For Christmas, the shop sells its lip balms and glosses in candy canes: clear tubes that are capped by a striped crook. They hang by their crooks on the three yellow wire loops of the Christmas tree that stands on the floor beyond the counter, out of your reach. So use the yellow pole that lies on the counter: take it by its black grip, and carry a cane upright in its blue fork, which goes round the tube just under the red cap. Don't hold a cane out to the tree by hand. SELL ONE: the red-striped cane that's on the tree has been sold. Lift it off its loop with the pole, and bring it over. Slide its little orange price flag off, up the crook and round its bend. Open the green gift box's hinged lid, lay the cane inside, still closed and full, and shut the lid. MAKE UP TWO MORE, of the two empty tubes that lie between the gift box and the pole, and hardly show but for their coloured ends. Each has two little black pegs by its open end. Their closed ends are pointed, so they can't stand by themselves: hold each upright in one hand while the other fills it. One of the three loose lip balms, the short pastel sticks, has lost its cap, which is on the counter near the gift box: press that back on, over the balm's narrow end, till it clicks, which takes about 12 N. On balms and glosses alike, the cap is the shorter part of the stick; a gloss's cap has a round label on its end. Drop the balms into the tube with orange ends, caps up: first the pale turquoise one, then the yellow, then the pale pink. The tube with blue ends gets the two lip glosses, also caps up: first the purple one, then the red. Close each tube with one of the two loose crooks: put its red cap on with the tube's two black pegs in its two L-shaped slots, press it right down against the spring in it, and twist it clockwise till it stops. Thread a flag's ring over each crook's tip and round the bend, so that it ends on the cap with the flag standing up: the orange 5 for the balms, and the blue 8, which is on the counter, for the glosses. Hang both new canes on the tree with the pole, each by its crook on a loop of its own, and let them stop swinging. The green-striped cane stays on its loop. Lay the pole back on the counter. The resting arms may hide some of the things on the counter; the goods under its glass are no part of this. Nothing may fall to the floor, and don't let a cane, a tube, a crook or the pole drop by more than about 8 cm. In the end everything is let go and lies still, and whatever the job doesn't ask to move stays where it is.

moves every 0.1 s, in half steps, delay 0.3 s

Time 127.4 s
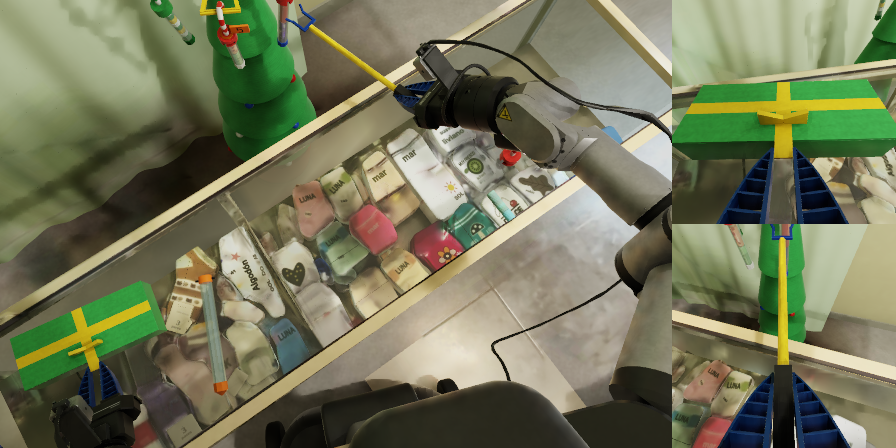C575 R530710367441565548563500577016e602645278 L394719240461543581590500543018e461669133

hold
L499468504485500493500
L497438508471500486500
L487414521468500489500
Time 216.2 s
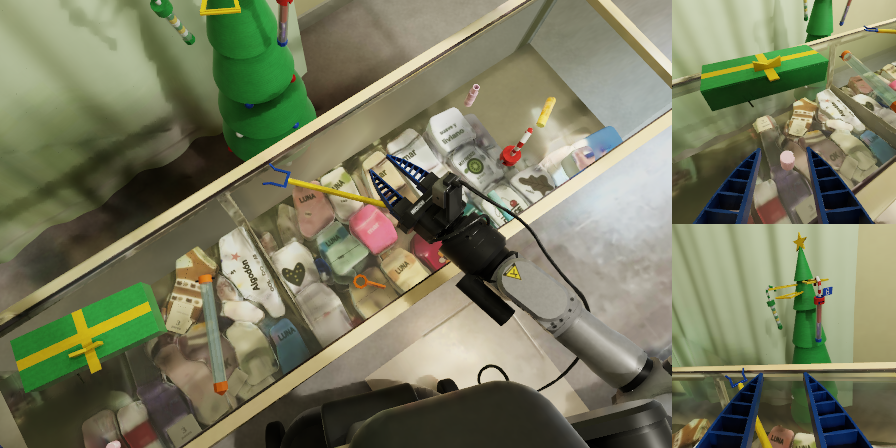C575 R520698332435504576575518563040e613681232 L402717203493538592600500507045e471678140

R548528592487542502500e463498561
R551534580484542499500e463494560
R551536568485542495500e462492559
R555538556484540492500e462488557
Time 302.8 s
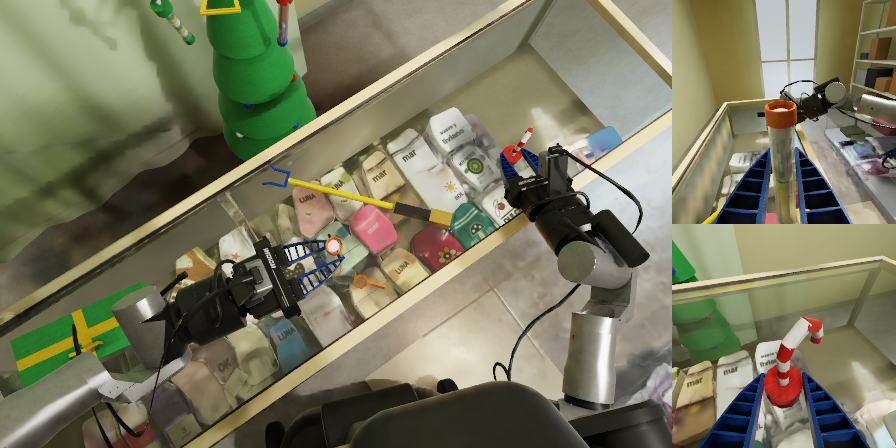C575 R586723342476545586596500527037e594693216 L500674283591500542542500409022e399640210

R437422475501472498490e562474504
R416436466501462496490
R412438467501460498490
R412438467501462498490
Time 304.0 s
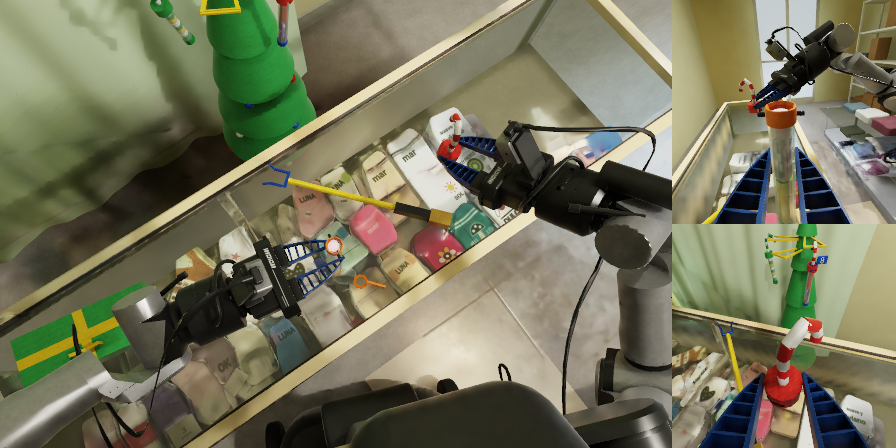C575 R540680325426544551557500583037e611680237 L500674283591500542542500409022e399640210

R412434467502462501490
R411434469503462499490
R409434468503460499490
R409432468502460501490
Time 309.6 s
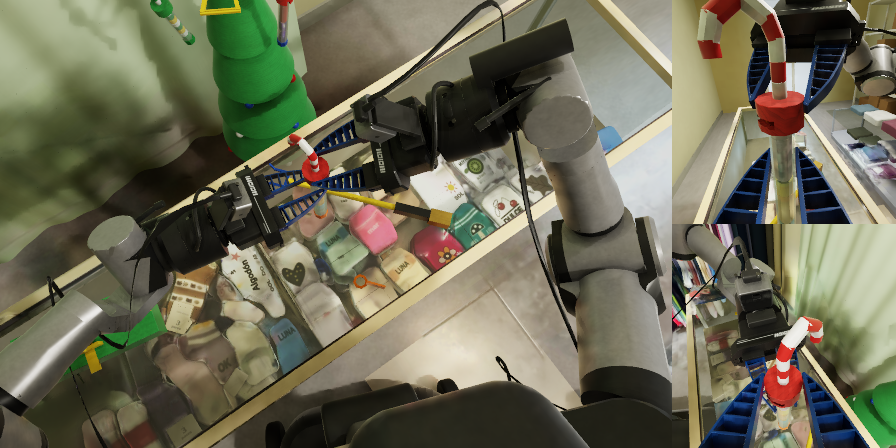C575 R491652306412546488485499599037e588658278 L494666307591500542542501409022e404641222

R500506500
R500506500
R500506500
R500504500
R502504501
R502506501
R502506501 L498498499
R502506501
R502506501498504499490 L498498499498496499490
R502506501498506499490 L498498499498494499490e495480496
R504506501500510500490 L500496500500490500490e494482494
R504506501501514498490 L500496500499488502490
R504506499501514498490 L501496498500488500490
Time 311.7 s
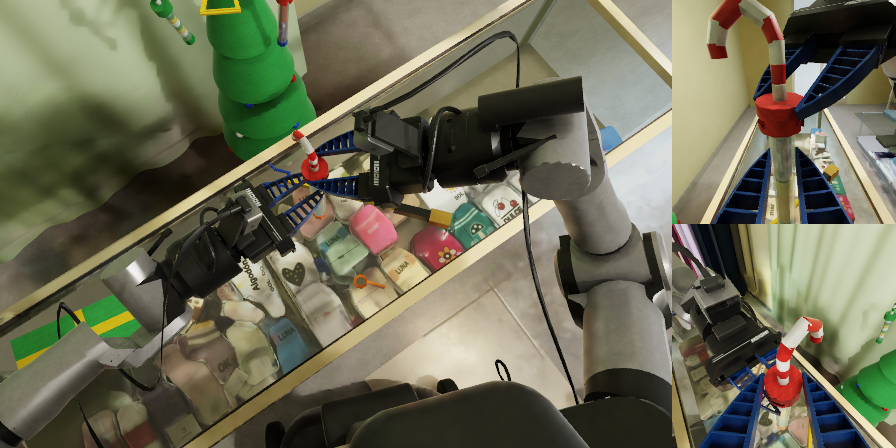C575 R491652306411545508508499600037e593662274 L493666308579501561561500421022e401646213

R502506501501514498490 L501498498501486498490
R502506501501512498490 L501498498501486498490
R503506499501512498490 L501498498501486498490
R502504501501514498490 L501498498501486498490
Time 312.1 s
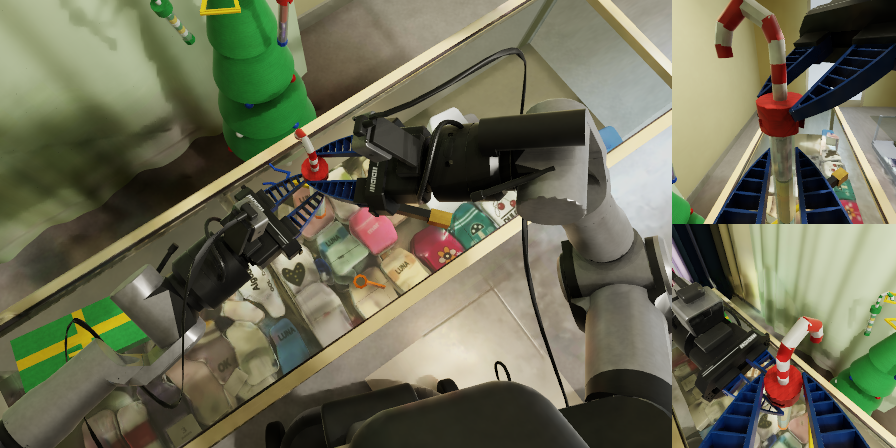C575 R491652306413545517518499598037e594663273 L493666308573501569569500427022e403656208

R503504499501514498490 L501496498501486498490
R503504499501514498490 L501498498500486500490
R503504499500514500490 L501498498502488501490
R503504499500512500490 L501496498503488499490
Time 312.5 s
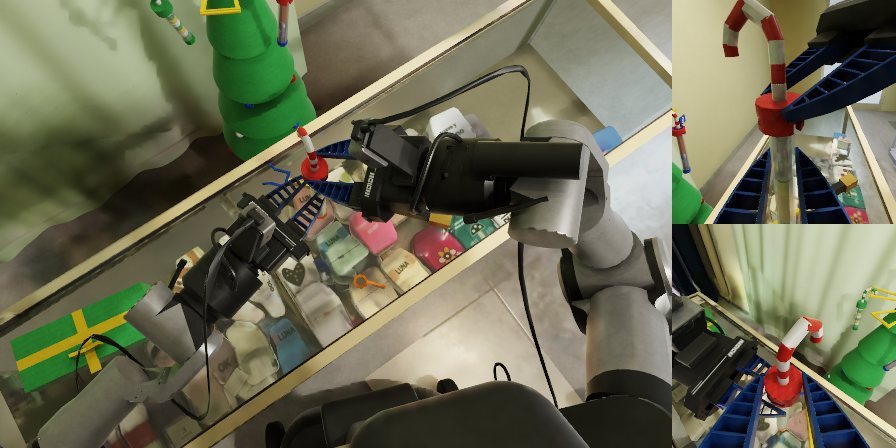C575 R491652306415545526528498596037e595664272 L493666308565501576576499435022e408668202

R503506499499512497490 L501498498500486500490
R502506501499514497490 L501498498500486500490
R500504500501514498490 L501496498503486499490
R501504498501512498490 L501496498503486499490
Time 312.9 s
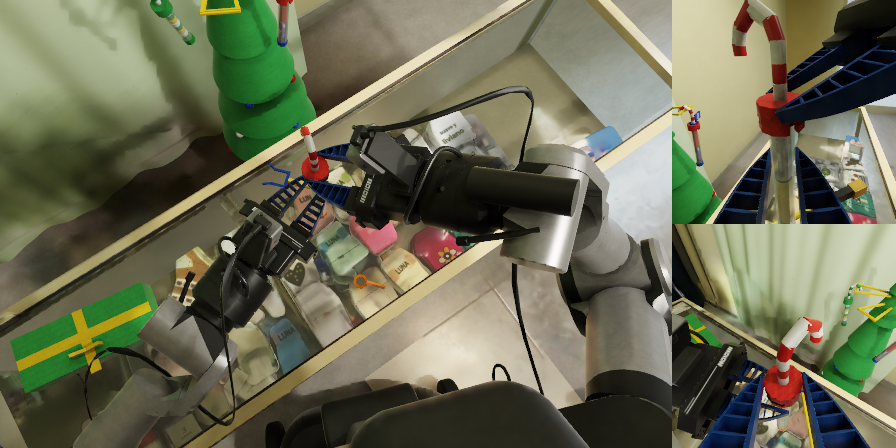C575 R491652306418545534538499593037e594664272 L492666308557501582582499443022e416679198

R501504498501512498490 L503496499500486500490
R502504501501508498490 L503496499500492500490
R500500500500500500490 L500500500500500500490
L500500500500500500490
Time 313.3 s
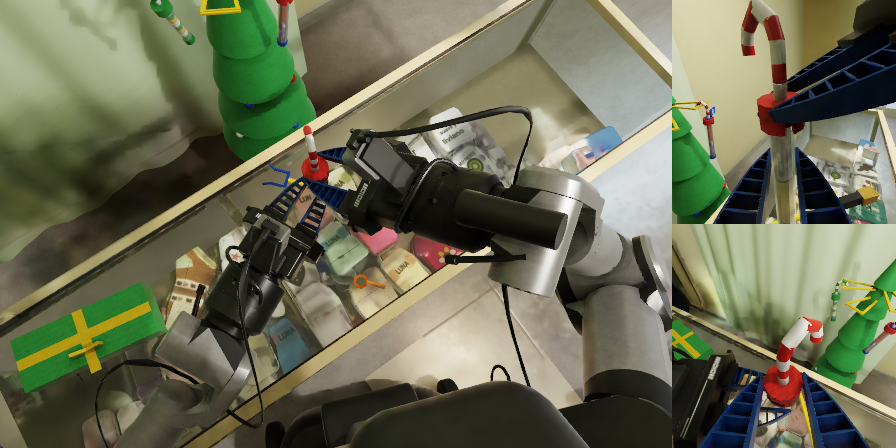C575 R491652307422545543547499588037e592665273 L492666308548501588588499452022e424686195

hold
hold
hold
hold
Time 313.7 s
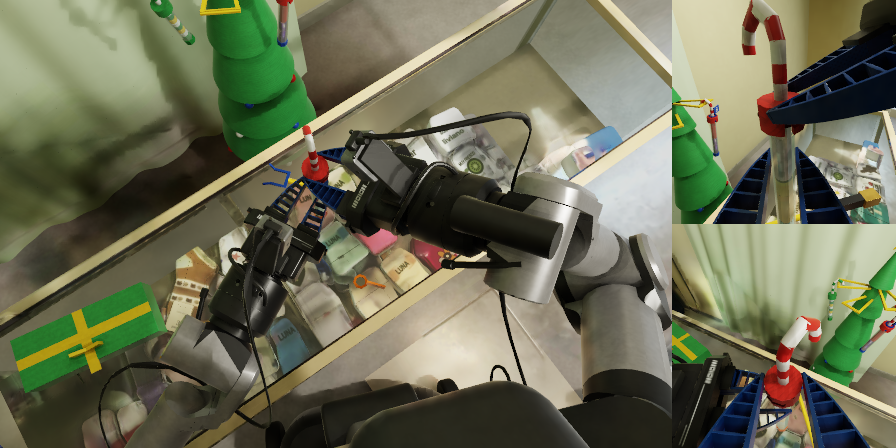C575 R491652307422545543547498588037e592665273 L492666308547501588588498453022e426688194

R500500500500502500519
R500500500500502500519
R500502500501500498516
hold
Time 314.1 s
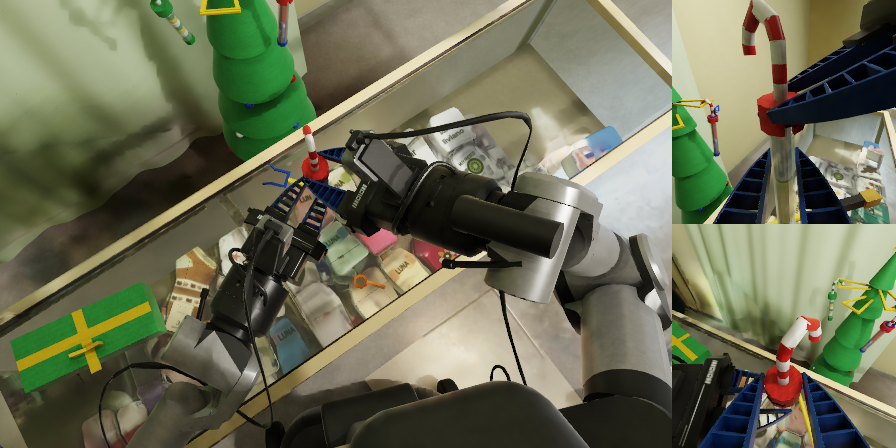C575 R491652307422545543548499588039e592665273 L492666308547501588588499453022e426688194

R499496502
R499496502
R499496502
R499496502
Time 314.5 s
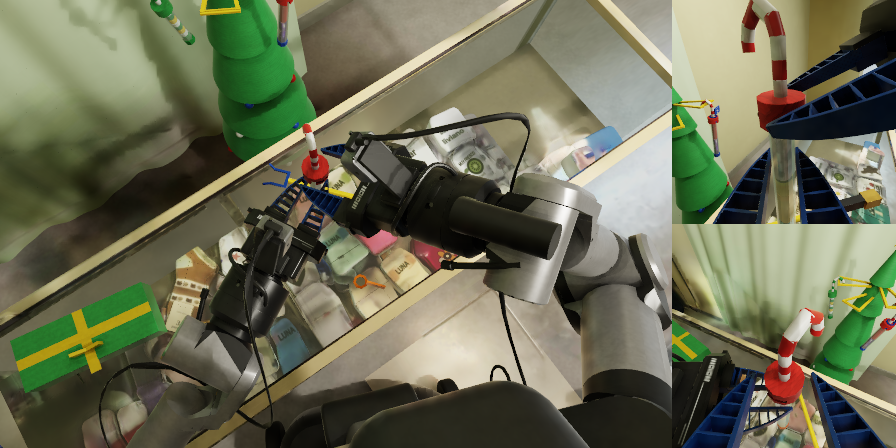C575 R491653306422546543548498588054e592665273 L492666308547501588588499453022e426688194

R499496502
R499496502
R499496502
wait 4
R528474486
R556450470
R567432469
R567432469
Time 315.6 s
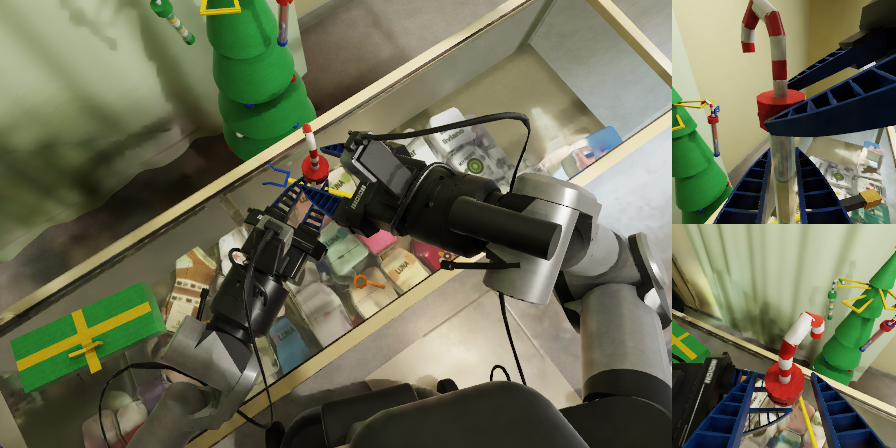C575 R493652305422547542547499588054e593663274 L492666308547501588588499453022e426688194

R539458483
R511482499e518488497
Re511494497
hold
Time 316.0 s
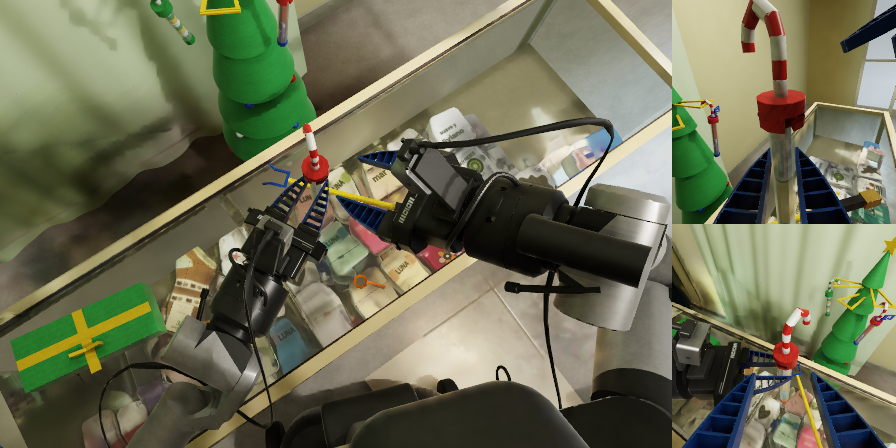C575 R505640299422546543548498588054e599657274 L492666308547501588588499453022e426688194

hold
hold
hold
hold
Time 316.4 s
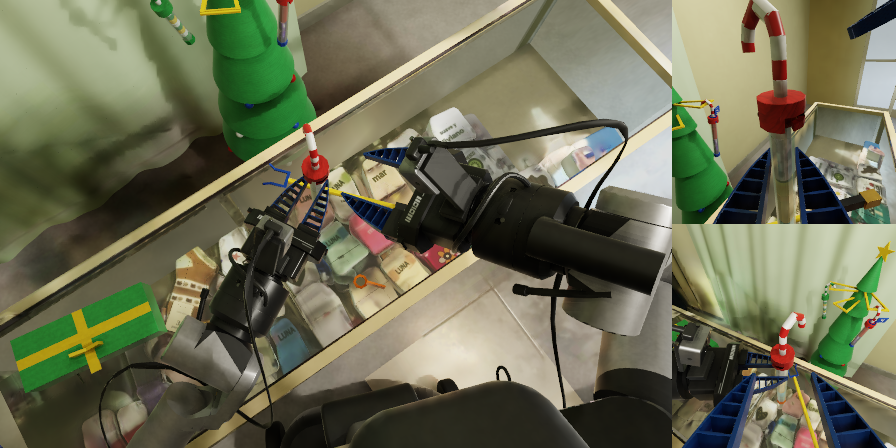C575 R505640299422546543548498588054e601656274 L492666308547501588588499453022e426688194

R500506500e504506495
R503520499498496499500e509516486
R505542497497492495500e516528476
R508562496496492494500e523536463
R509578492496488494500e532546449
R513592485494486494500e537550434
R519602481491488495500e540550423
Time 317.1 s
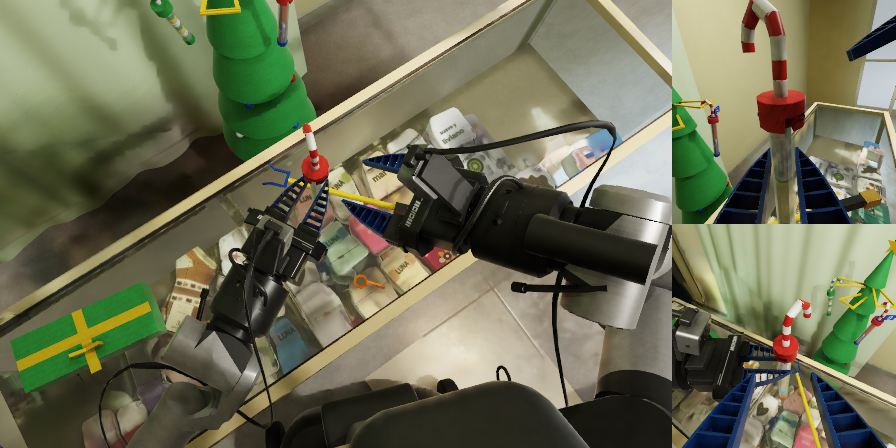C575 R505648298421548539543498590054e604661269 L492666308547501588588499453022e426688194

R523608476492488497500e542546411
R527610469492488497500e543540401
R531610464492490499500e541530396
R535604459494492500500e538520391
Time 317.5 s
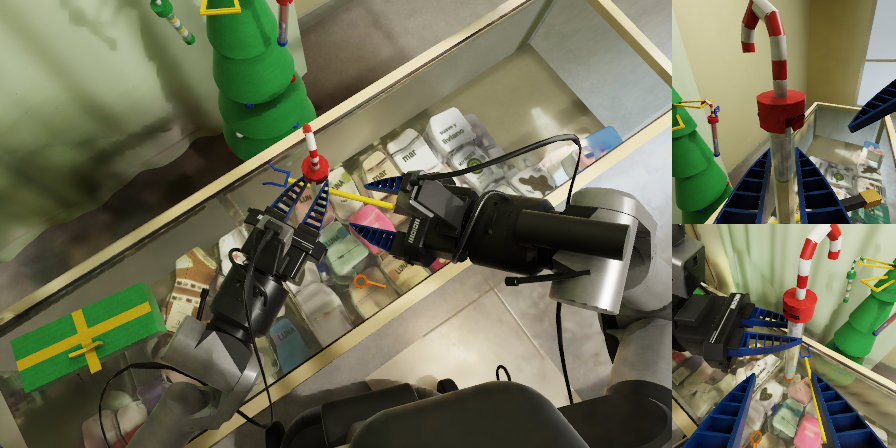C575 R508667294419551529533498595054e611669254 L492666308547501588588499453022e426688194

R540602456494496500500e535510389
R540592456e529500392
R540584454e524492401
R540574456e519484410
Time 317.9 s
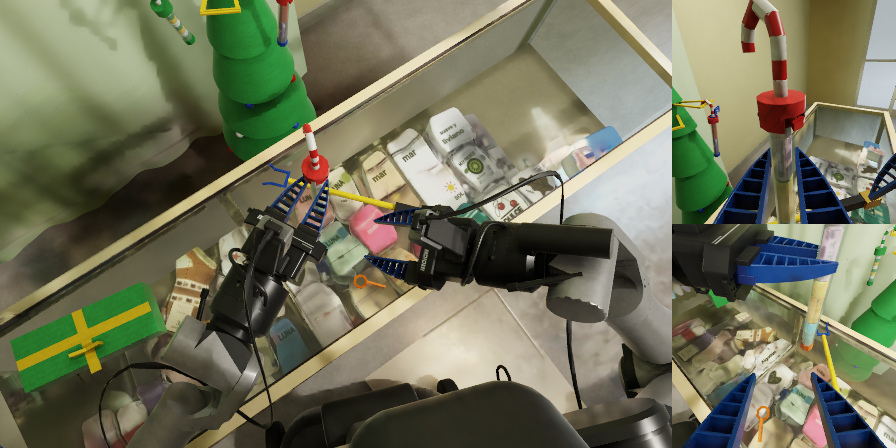C575 R515687287417551522525499597054e619674233 L492666308547501588588499453022e426688194

R537562459497502497500e515482423
R532550466e510482438
R523536476501502498500e507484452
R515522486e504490470
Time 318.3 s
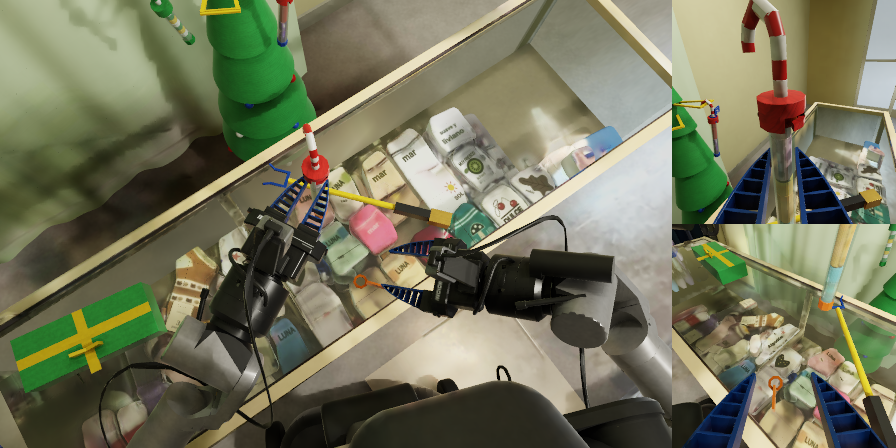C575 R522702278418552522526500597054e624672215 L492666308547501588588499453022e426688194

R506510494e500496487
hold
hold
hold
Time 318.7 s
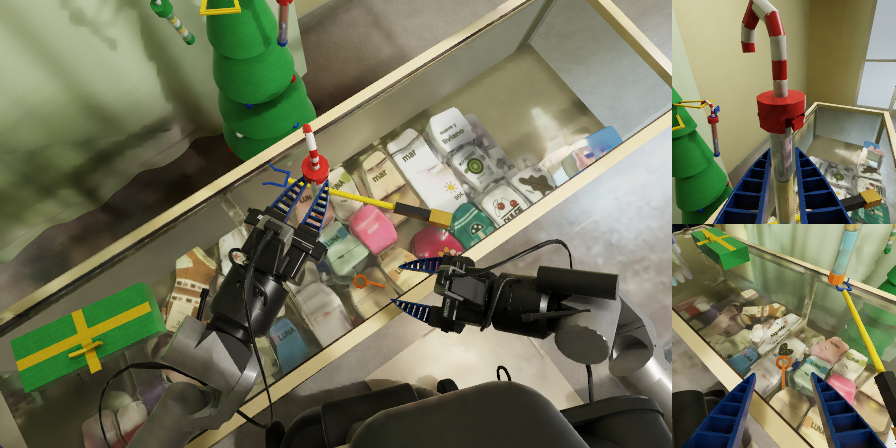C575 R525707274418553522526500596054e625670208 L492666308547501588588499453022e426688194

hold
R494524511500502500500e489514501
R475580523500504500500e463542505
R448622517e442562508
R446604497497498501500e449550508
R470548490e475522504
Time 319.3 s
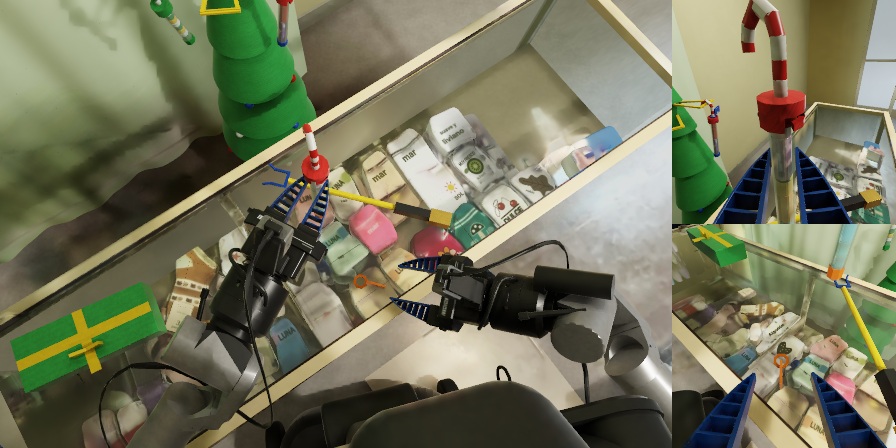C575 R524714277419553524528499596054e622673208 L492666308547501588588499453022e426688194

R492510499
hold
hold
hold
